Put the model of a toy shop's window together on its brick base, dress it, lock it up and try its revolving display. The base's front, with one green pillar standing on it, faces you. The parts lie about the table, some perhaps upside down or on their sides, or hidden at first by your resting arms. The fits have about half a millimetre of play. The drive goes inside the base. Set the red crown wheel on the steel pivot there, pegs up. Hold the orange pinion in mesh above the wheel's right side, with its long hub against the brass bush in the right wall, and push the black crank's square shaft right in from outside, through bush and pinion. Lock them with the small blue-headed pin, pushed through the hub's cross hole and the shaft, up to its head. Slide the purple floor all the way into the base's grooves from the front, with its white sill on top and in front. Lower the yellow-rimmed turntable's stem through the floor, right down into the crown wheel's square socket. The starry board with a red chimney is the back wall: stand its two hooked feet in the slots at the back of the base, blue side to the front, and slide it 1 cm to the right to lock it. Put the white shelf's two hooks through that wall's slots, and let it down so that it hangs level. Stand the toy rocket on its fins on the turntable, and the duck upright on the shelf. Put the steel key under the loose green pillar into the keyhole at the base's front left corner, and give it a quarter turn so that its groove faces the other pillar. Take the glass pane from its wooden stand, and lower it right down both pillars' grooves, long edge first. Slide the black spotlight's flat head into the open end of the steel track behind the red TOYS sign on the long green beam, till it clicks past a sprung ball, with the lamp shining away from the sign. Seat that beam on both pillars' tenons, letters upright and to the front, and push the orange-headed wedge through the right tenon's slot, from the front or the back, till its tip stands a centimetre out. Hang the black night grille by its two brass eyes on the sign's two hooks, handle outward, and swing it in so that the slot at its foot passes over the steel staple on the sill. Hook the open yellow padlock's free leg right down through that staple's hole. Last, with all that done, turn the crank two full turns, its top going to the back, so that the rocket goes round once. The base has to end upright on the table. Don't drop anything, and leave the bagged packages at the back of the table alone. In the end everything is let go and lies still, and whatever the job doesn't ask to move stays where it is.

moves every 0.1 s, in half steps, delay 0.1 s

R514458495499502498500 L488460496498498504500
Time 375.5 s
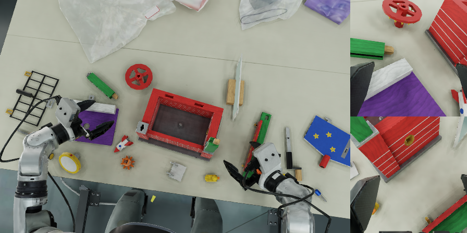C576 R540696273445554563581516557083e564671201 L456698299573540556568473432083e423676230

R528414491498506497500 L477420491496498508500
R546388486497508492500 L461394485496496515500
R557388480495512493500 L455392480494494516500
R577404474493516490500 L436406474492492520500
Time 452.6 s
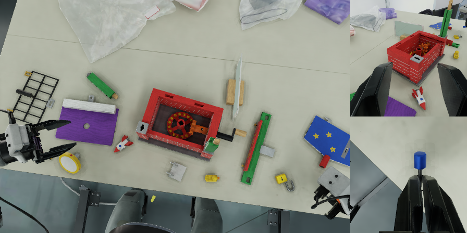C576 R599704243492599509573500569003e573640207 L447664278593515533534499406045e412660219

R477488513505494507498 L517500503503504501485
R452476528511490512498 L536498507504508502485
R437468538516486516498 L547496509505512504492
R428468544518484519498 L552496508505514504500
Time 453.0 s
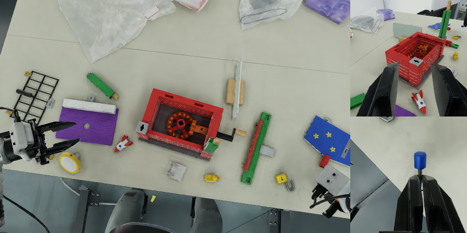C576 R595701245488599512570500571003e573638207 L451664279594514531531501405031e412660220

R428468547519484521498 L553498510505512504500
R430468546519484521498 L550500509505512504500
R430466546518484519498 L550500509503512505500
R428464547520484518498 L550502509505512507500
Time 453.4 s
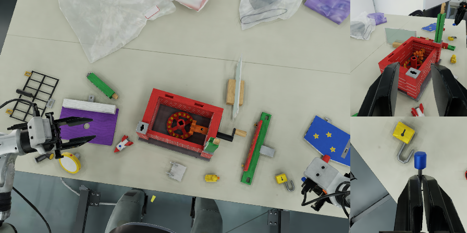C576 R584696252476595520564500577003e572635206 L460662281596515524523505403030e413660225

R430464546520484518498 L550502509505512507500
R430464543518484519498 L550502509505512507500
R430462546521484520498 L551502511503512505500
R428464544518486519498 L548502511503512505500
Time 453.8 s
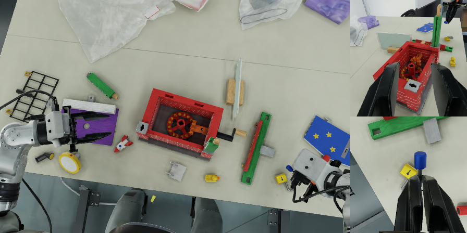C576 R572690260465590527556498583003e572634207 L469661282597516517516508402030e414660231

R427466542519484521498 L548504511503512505500
R427464545519484521498 L550504509505512507500
R430464543518484519498 L548504511505512507500
R430464543518484519498 L548504511505512507500
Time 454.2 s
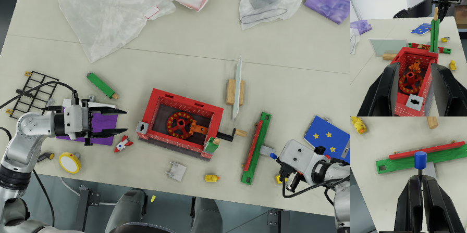C576 R561684267453582532549494587003e572636208 L477660284598518509507512401030e416660238

R429464541516484520498 L550502512503512505500
R431464540516484520498 L548504513503510505500
R431464540517484518498 L548504513503510505500
R431464540519484516498 L551502514506510505500
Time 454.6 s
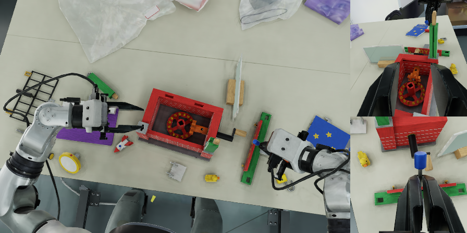C576 R548677275440571536542490590003e573641213 L487660286598520501498515401030e421661247

R432464539519484516498 L549500515506510505500
R431464540519484516498 L549500515506512505500
R431464540519484516498 L551502514506512505500
R432466539517484518498 L550500512506512505500
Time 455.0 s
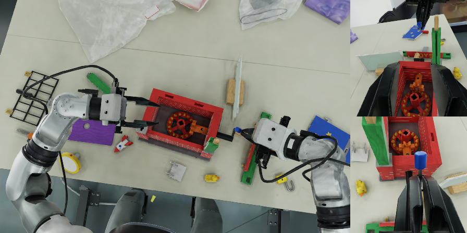C576 R536671282429561536534484593003e572645220 L496659288598521495491518402030e427661253

R437468538516486516498 L548500513507510507500
R440470536516486516498 L545498513507510507500
R447472532513488513498e481524542 L541498511506510505500
R455476526512488511498 L533498509505508504500
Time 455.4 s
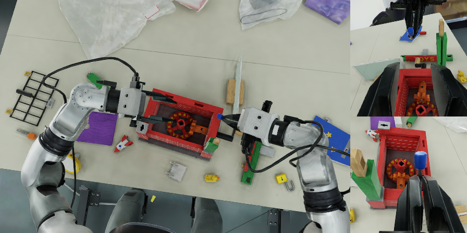C576 R526666288421551535529480594003e570649227 L503659289596524489484520403030e434661259

R469478519510492508498 L522496507505506504500
R483482511508496504498 L523492506507506503500
R488488503506496501498 L528492505508506502500
R488488501506496501498 L529492504508506502500
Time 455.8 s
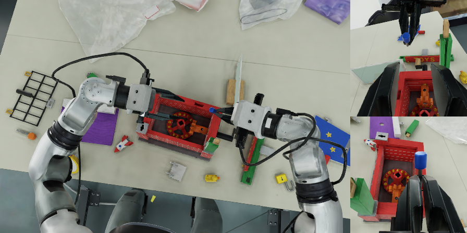C576 R524665290419548535528479594003e568651230 L506660290596525487481520404030e437660261

R488488501506496501498 L525492505507506503500
R488488501506496501498 L522490504507506503500
R488488501506496501498 L522490504506506501500
R491490501 L522490504507506500500
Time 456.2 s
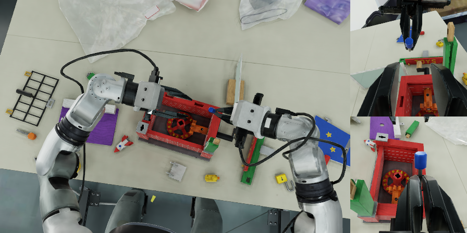C576 R523664291419547534527478594003e568651230 L510659291595526484478521405030e441659263

R496494501 L521490503507506500500
R497496499 L516490501508504502500
L510490500506504501500
L506490498506502501500
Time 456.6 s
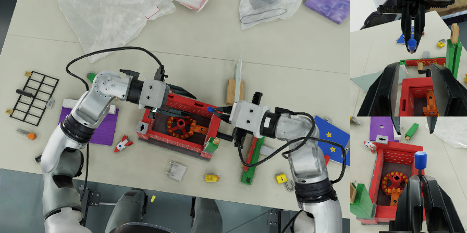C576 R522664291419547534526477594003e568651230 L512660291595527483477522405030e443659264

L506490498506502501500
L508490497507502500500
L507490500
L506492498
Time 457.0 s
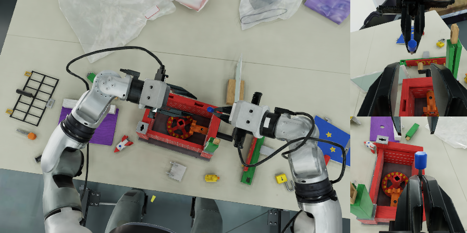C576 R522664291419547534526477594003e568651230 L512659291595527483476523406030e443659264

L504494499
hold
hold
hold
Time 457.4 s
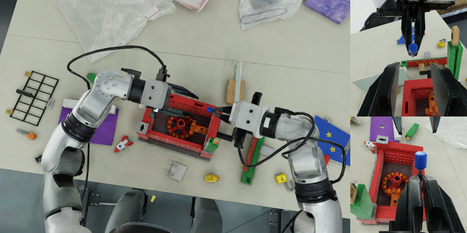C576 R522664291419547534526477594003e568651230 L512658291595527483476524406030e443658265

hold
L513502498500500500495
L524502496500502500495
L530504494
L521504498
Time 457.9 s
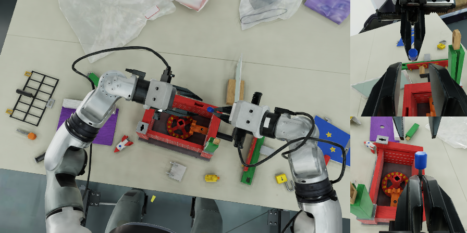C576 R522664291419547534526477594003e568651230 L515658291595527482475525407026e445659265

L516506499
L514506500
L514508500
L513508498
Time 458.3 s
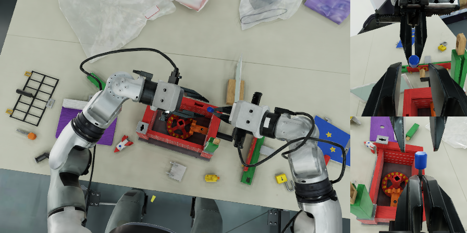C576 R522664291419547534526477594003e568651230 L518659290594527481475525407026e447659266

L513508498
L513506498
L509504499
L503504501
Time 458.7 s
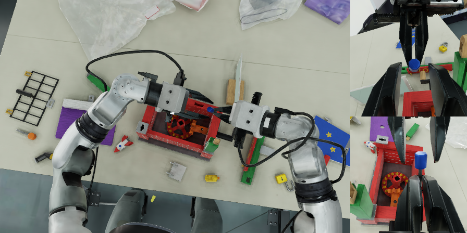C576 R522664291419547534526477594003e568651230 L521660290594527481475525407026e448659266

L500502500500498500474
L500502500499498498474
L500502500499500498487
L500502500497500499491
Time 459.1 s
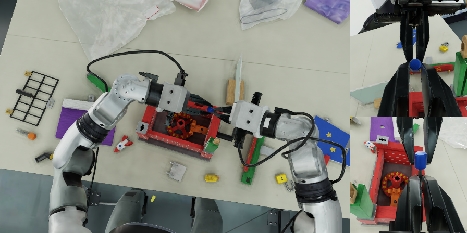C576 R522664290419547534526477594003e568651230 L521660290595527482475525406010e449659266

L500502500498500501491
L500502500498500501491
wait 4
R500500500500500500514
R500500500500500500514
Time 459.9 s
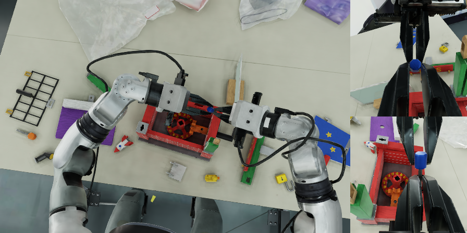C576 R522664291419547534526477594005e568651230 L521660290595527482475524406010e449660266

R500500500500500500511
hold
hold
hold
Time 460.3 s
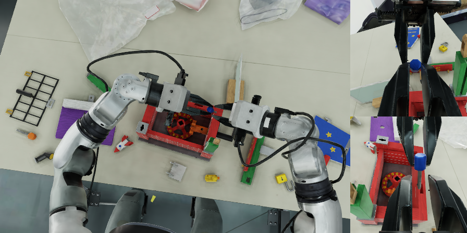C576 R522664291419547534526477594016e568651230 L521661290594527482475524406010e449660266

hold
R514494495
R522488490
R528484488
R520490491
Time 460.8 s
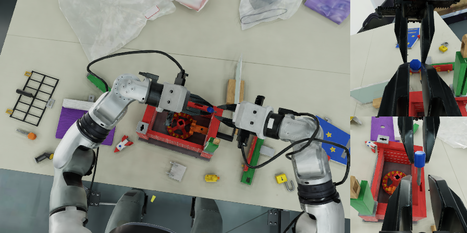C576 R524662290419547534526476594016e568650229 L521660290594527482475524406010e449660266

R519492492
R517494493
R520494494
R518494495
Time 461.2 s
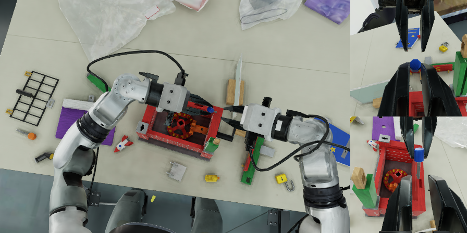C576 R527660288419547534526476594016e569649228 L521660290594527482475524406010e449660266

R519494492
R519494492
R515496494
R509500499
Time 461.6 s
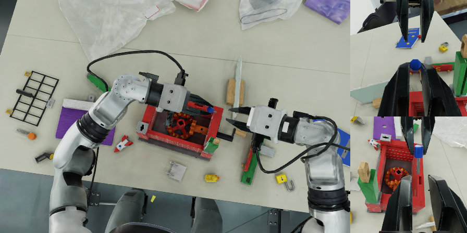C576 R530659287418547534526476594016e570648227 L521660290594527482475524406010e449660266

R506502498
R504502499
R504502499
R504502499
R504502499
R502502499
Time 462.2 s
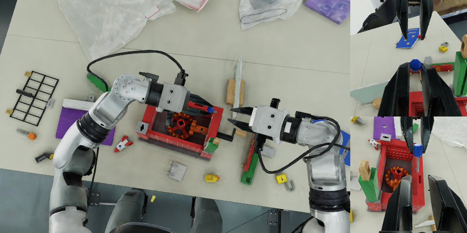C576 R530659287419547534526476594016e570648226 L521660290594527482475524406010e449660266

hold
hold
hold
R519500521497510499540 L499520498497498514491
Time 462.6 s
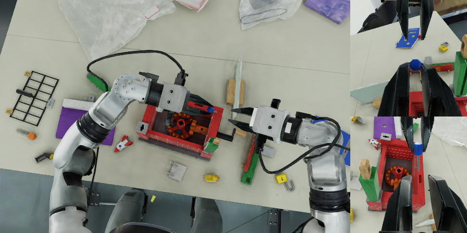C576 R530659287419547534526477594016e570648226 L521660290594527482475524406010e449659266

R538498542497520499540 L499542496495498528491
R554502522494532499540 L498560494493498539491
R555510484489536498535 L498568494492496542491
R538504445493530500523 L497564495493496539491
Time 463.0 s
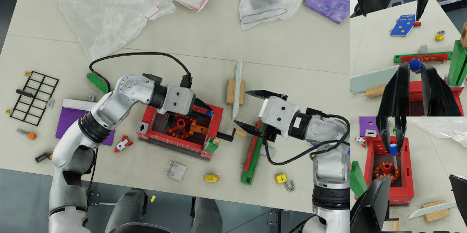C576 R537659290424548544539479590066e570646225 L521666289589541482472518406010e449658266

R515490429498520501510 L497558495493496536491
R500486432501512502500 L497548495494498531491
R490474436507506503500 L495546496495498528491
R488472443509504503500 L494544499494496526491
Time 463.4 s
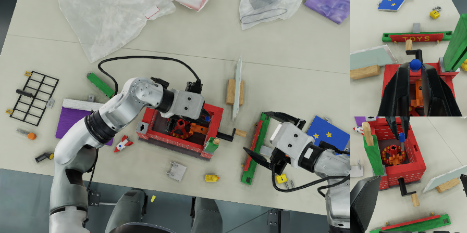C576 R543663276433554551553486584082e573641207 L520676288579559481470509405010e451656267

R489462452516504501500 L497540499494496523491
R493450468519502499500 L497532499496496519491
R505474482510504493500 L497532499497498517491
R505492494504502495500 L496532501497498517491
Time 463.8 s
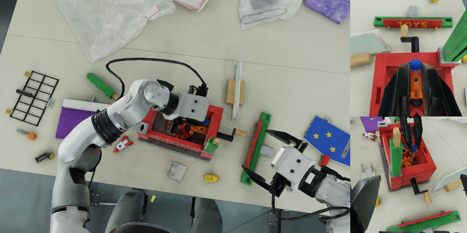C576 R542659269433549555555483582082e572641198 L520680287572566481471505404010e453655268

R504502499 L497532499497498514491
R506506498 L497526502498498511491
R504506499 L498522501497498507491
R504506499 L498522501
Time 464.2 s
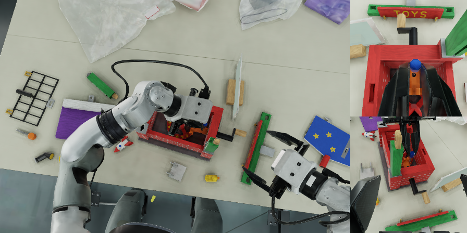C576 R542658269433549556555481582082e572642198 L519685287568571481471502404010e455655268

R504504499 L500520500
R504504499 L500522500
L498518501
L498512501
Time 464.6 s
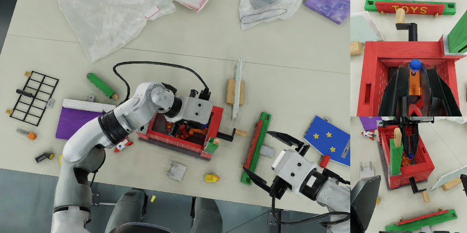C576 R542658269434549556555481581082e572642198 L519687287567572480471501404010e455656268

L498508501
L498508501
L498508501
L498508501
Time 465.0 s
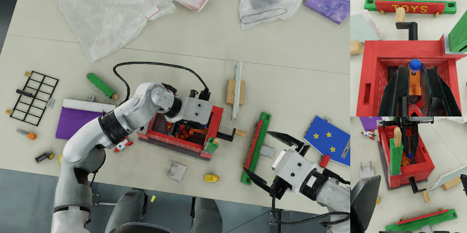C576 R542658269434549556555481581082e572642198 L519688287567572480471501404010e455656268

L500506500
hold
hold
hold
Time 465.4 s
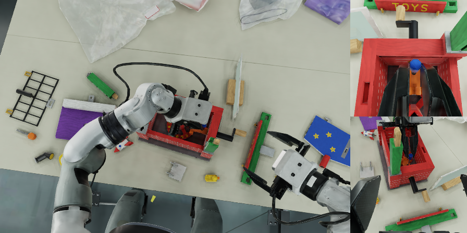C576 R542658269434549556555481581082e572642197 L519689287567572480471500404010e455657267

hold
L500502500
L498504501
L498508501
L500512500
L500510500
L500508500
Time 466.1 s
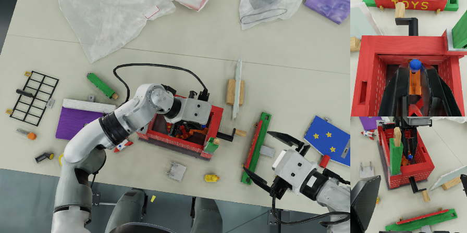C576 R542658269434549556555481581082e572642197 L519690287567572480472500404010e455657267

L501508502
L501510502
L500512500
L498514501
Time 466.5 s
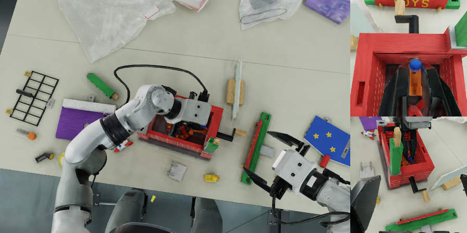C576 R542658269434549556555481581082e572642197 L519692287567572480472500404010e456659267

L500516500
L500512500
L500512500
L500514500
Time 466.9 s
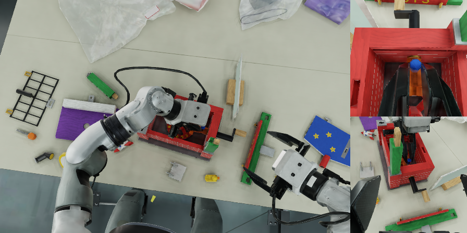C576 R542658269434549556555481581082e572642197 L519694287567572480472500404010e456660267

L500514500
L498514501
L500514500
L500514500
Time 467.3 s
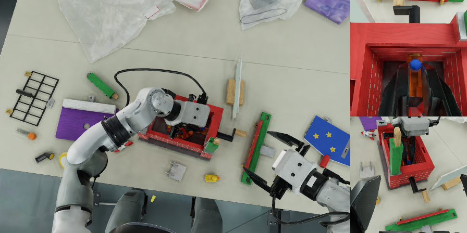C576 R542658269434549556555481581082e572642197 L519697287567572480472500404010e456661266

L500508500
L499506498
L499506498
L499506498
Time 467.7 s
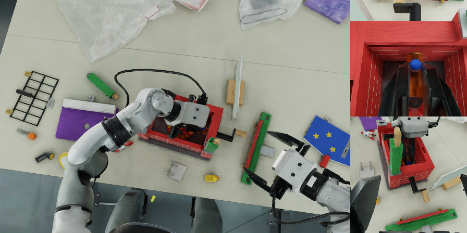C576 R542658269434549556555481581082e572642197 L519697287567571480471500404010e456661266

L500500500
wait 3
L500500500500500500514
L500500500500500500509
L500500500500500500506
hold
hold
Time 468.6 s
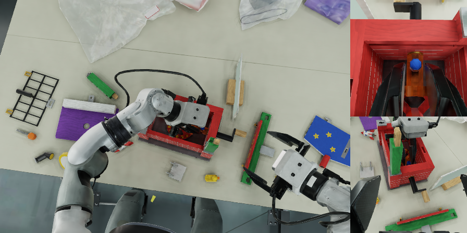C576 R542658269434549556555481581082e572642197 L519697287567572480472500404019e456661266

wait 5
L489488502
L478476507
L474464508
L476458507
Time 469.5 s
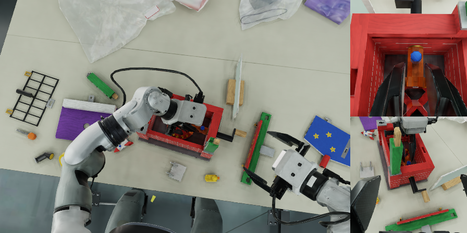C576 R542658269434549556555481581082e572642197 L516696289566572481472501404018e454660266

L477456506499500503500
L477456506500498507500
L460456508504496517500
L442458511504494524500
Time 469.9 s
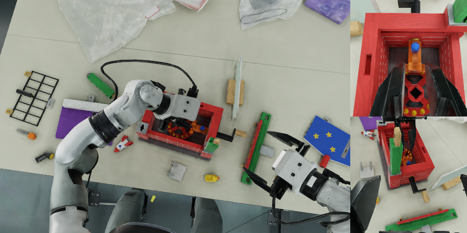C576 R542658269434549556555481581082e572642197 L510688290563576483473501404018e450655267

L452470508504494519500
L448482509502496518518
L434486514502496518518
L421482523505494521510
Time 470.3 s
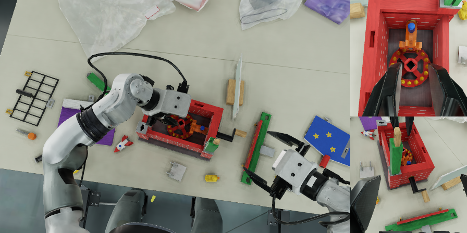C576 R542658269434549556555481581082e572642197 L500684292554583485475499403035e446650267

L421486520506496520500
L420490518506496520500e463462489
L419494519506496520500e464462486
L421498515502498518500
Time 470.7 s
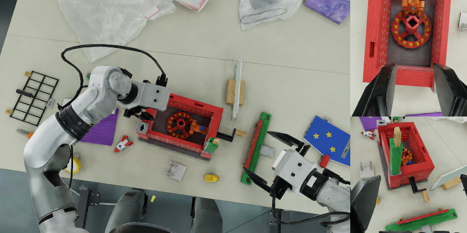C576 R542658269434549556555481581082e572642197 L487682295545589490478500402035e440646266

L421506515501498516500
L419502519503496515500
L417504523504494517500
L415510522505494518500
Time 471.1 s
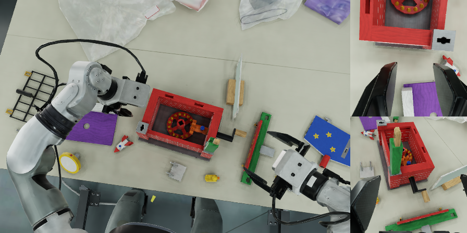C576 R542658269434549556555481581082e572642197 L474682298536593491478499402035e435642263

L415512522505494518500e482482488
L414518520504494519500e485484489
L414522520502494518500
L418524518502494518500
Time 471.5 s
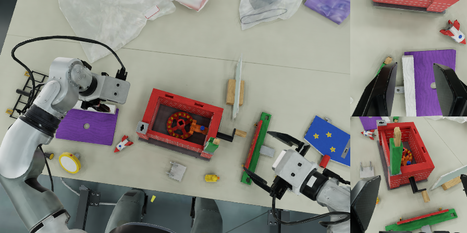C576 R542658269434549556555481581082e572642197 L459684301525597494481499402035e432640261

L416528519504494519500
L416534519505492521500
L422536517505492521500
L443526512504494517500
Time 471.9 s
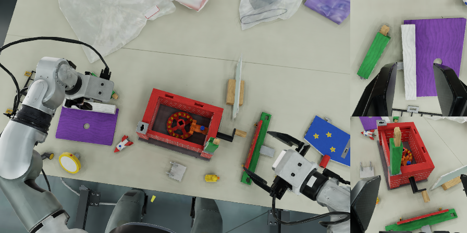C576 R542658269434550556555481581082e572642197 L448689304516599497483500402035e431641261

L455528509503494515500
L466530507502496513500
L468532507502494513500e505500504
L470526506503494512500e504496502
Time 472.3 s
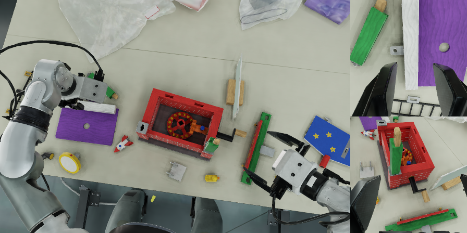C576 R542658269434550556555481581082e572642197 L441693305508600499484500401035e431642261

L475522503501494509500
L479520502502496506500
L481514504502496506500
L481516504502494506500
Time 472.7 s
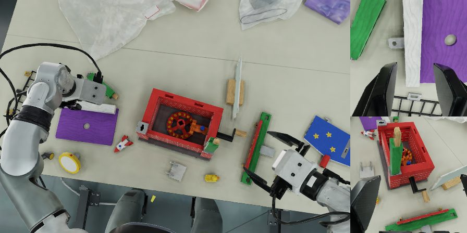C576 R542658269434550556555481581082e572642197 L438697306503600501484501401035e432642262

L479516502500494507500
L479514502500494507500
L482508502502496506500
L486504500
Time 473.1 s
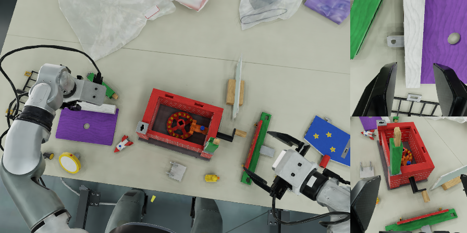C576 R542658269434550556555481581082e572642197 L437699306501600501485501401035e432643262

L487502499
L487502499
L486502500
L488502501
